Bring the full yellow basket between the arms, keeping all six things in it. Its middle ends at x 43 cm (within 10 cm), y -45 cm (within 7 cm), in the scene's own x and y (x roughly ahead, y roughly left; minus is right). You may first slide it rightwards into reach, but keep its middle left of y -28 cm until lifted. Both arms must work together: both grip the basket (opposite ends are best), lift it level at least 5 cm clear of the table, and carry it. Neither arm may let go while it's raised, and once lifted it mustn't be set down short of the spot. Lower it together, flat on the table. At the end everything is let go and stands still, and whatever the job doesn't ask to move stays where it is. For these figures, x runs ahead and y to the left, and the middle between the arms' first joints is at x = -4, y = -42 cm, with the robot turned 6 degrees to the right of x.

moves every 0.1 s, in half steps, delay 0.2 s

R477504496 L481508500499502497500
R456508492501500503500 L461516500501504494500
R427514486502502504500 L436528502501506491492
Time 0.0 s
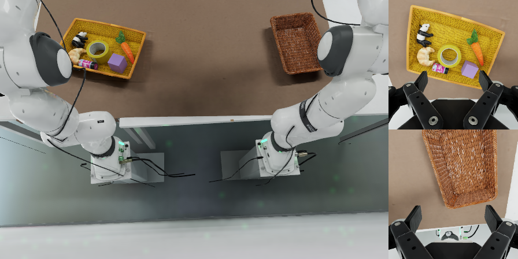C574 R621677446500599485600498491088e607625340 L386685442498600493600502503088e395624328

R404518482503504507500 L422536502503508488492
R398518479505504508500 L424538506502508485493
R399516475507504509494 L429540506503510483494
R400516473508504510494 L430540507506510482494
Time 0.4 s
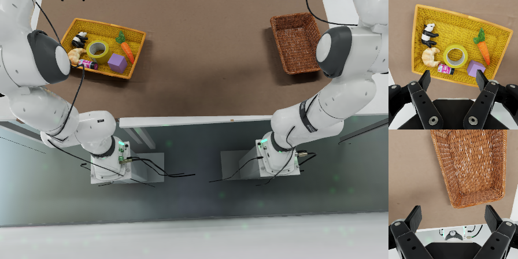C574 R613679445499599484600499491088e606625339 L377688442500600492600500500080e394624328

R399516470508506510494 L430542507506510482494
R423512473508506507500 L449532507505506487500
R423514473508506507500 L449532507504506486494
R418514474508504507500 L448534509504508486494
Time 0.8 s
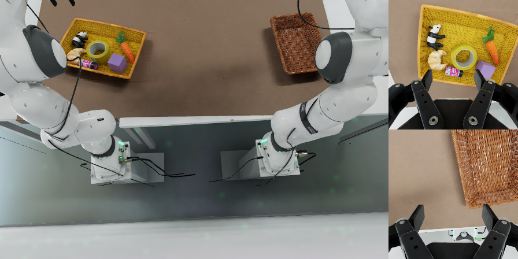C574 R599682443496599486600502490082e604624336 L365694442507599492600493496074e391625331

R404518473508506510500 L438540510505510484495
R423514477508504507500 L450532510505508487500
R421514476508504507495 L449536511505506487494
R418514474507506509495 L448538513506508485494
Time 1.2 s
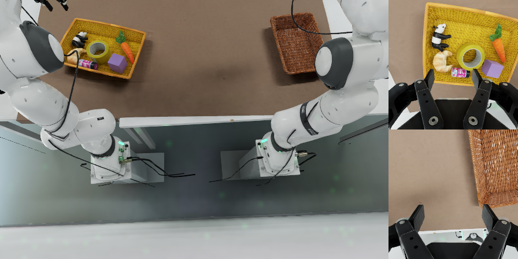C574 R587684441494599487599505490082e603623333 L357700441512599492599488492068e388625333

R406516474507506509500 L441542514506508485494
R426512477507506509500 L450534514505506487500
R424512475507506509500 L450538514505506487494
R419514475507506509500 L450544517505508487494
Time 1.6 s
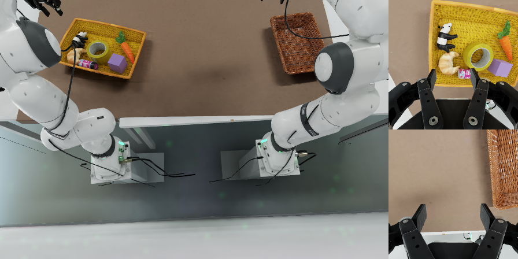C574 R576686440491599489599508489077e602623330 L349706441517598492598483489062e385627337

R409516473507506509500 L445550518506508485495
R426512477508504507500 L455540517507506488500
R424512475508504507495 L459544518507506488495
R419514475507506509495 L465546516507506488495
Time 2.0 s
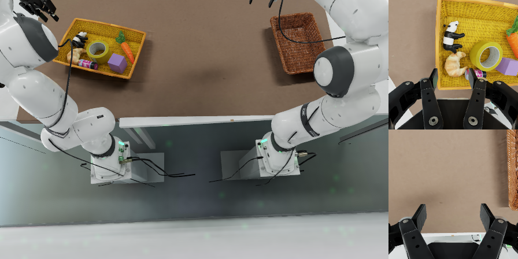C574 R564689438489599490599510488077e601623329 L341714440522597492596477486057e382629341

R409516473506506510495 L466552517505508487495
R428512476505506508500 L472540516506506490500
R426512477505506508500 L478538517505504491500
R420514478507506509500 L485536517506502494500
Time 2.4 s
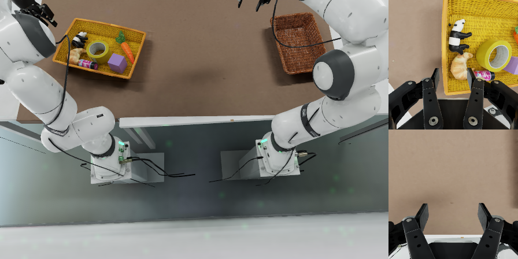C574 R553691436486599492598513488072e600623328 L336722440526596491595473482052e379631345

R409516476507506509500 L491538515506502494500
R429514479505506508500 L492528514506502494500
R424516478505506508495 L496524511505502496500
R420516482506506510495 L498522508507500497500
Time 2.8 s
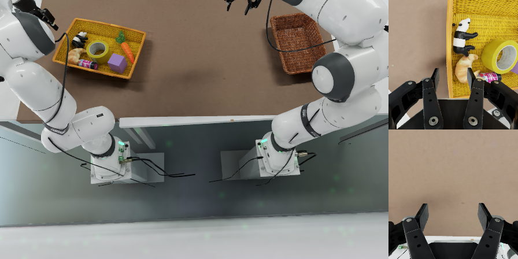C574 R542693434484598494598515487072e599623328 L335728441528596491594471481052e376633348

R408520482506506510495 L500522507507500497500
R426518484504504509500 L501518505507500497500
R422520486502504508500 L504514505507500497500
R417522488504506509500 L503512507507500497500
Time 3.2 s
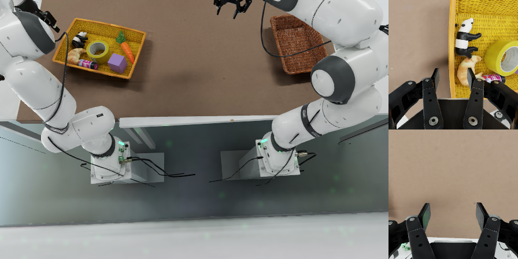C574 R530696431481598496597519487067e597623327 L334732441528595491593470480052e376634349

R404524489504506509500 L503510507507500497500
R420522490502506508500 L503508507507500497500
R418522489502506508496 L503506507507500497500
R415524491501506510500 L503504507507500497500
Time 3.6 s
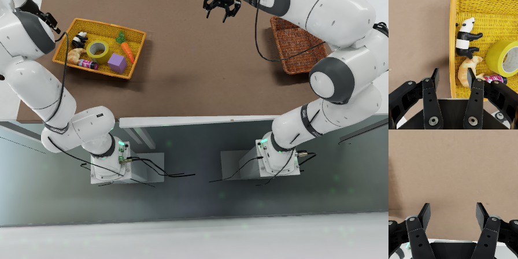C574 R520698429479598498597521486067e596623328 L334733441528595491593470480052e376634349

R404524489503506511500 L503504507
R420520490501504510500 L503502507
R417522490501504510500 L503502507
R412522492501504510500 L503502507
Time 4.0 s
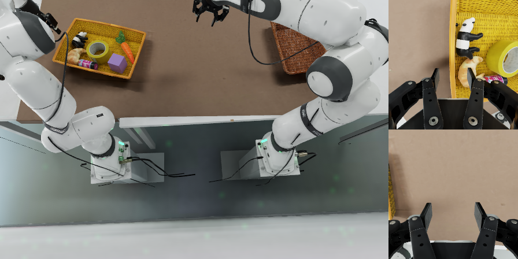C574 R509701427476597500596524485063e594623331 L334734441529595491593470480052e376634349

R401522490503506511500 L502502508
R418516493502504508500 L503502507
R415518494502504508494 L501500505
R410518498502504508494
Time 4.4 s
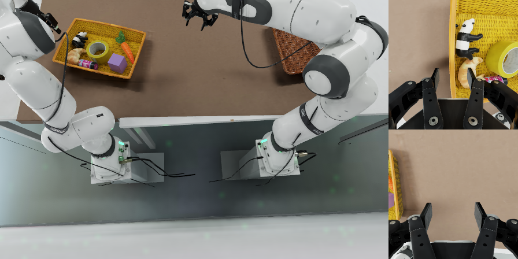C574 R498705425473596501595527485063e592624333 L335734441529595492593470480052e376634349

R401520499504506509495
R417516502503504507500
R416520501504504505500
R412520503504504505500
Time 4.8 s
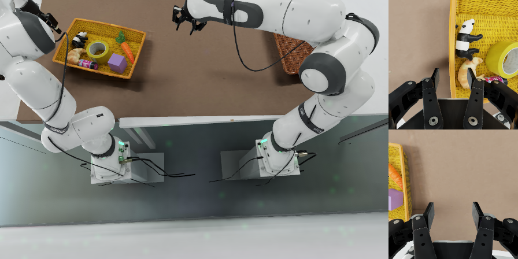C574 R486709422469595502594531484058e589626337 L335734442529595492593470480052e376634349

R401524502505504508500
R417518502503502507500
R415522503503502507495
R411524505503504507495
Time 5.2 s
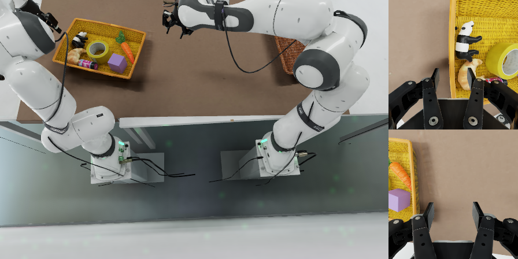C574 R477712421468595503593533484058e586627341 L335734442530595493593470479052e376634349

R400526503505504508495
R415520503503504507500
R413526502503504507500
R410528502503504507500
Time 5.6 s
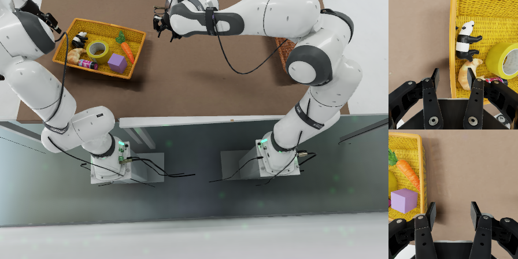C574 R466716420466594505592535483053e581630346 L335734442530595494593469479052e376634349

R401532502505504508500
R416526504503502507500
R418532505503502507500
R422532509
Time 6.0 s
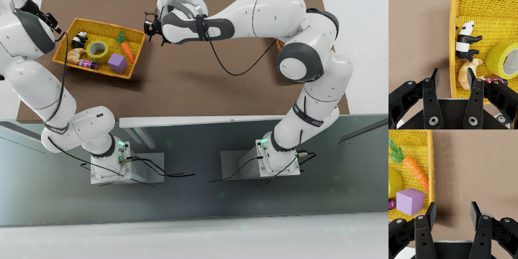C574 R454722418464593506591537483053e575635351 L335734442530595494593469479052e376634349

R424532510
R433526511
R440524511
R450522514
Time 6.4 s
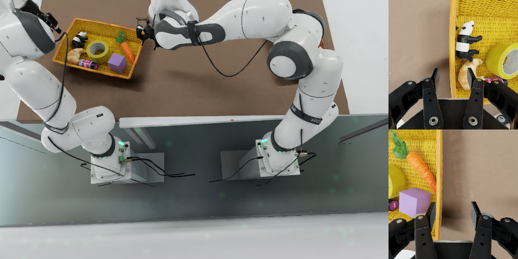C574 R446727417463593506591538483053e570639355 L335734442530595494593469479052e376634349

R457518514
R461516514
R465512512
R470508512
